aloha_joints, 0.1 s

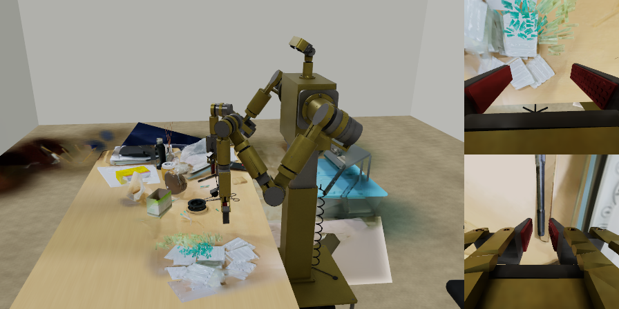R joints -58 80 -150 108 36 -114 -150, 397 -248 22, -1 -1 -100, 63 -77 0, 27. L joints -122 -85 108 -116 -25 144 -32, 406 426 117, -2 0 -100, -2 -100 0, 83. Camera 527 1774 862, -10 -93 -34, -99 11 0
[-2.121, -1.477, 1.887, -2.027, -0.429, 2.506, -0.557, 1.00, -1.004, 1.403, -2.610, 1.880, 0.631, -1.991, -2.612, 0.32]

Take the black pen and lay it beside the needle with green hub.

[-2.120, -1.471, 1.882, -2.029, -0.431, 2.505, -0.552, 1.00, -1.007, 1.402, -2.612, 1.876, 0.628, -1.987, -2.615, 0.35]
